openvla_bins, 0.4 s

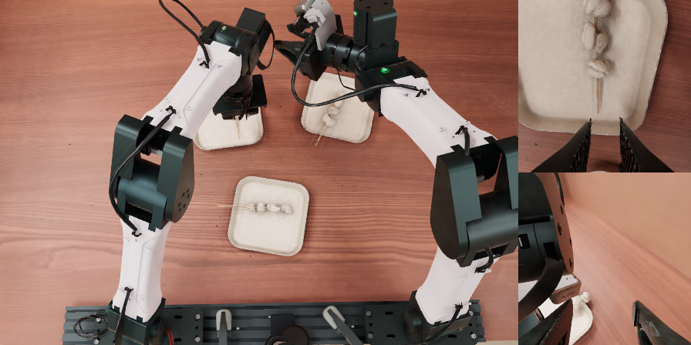R 50 -244 801, -78 -37 51, 55 -79 27, 45. L -39 -121 905, 2 30 95, 99 -16 3, 24. Camera 894, -2 -31 -95

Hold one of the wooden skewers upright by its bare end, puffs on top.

128 128 128 128 128 128 122 129 134 145 127 129 129 66
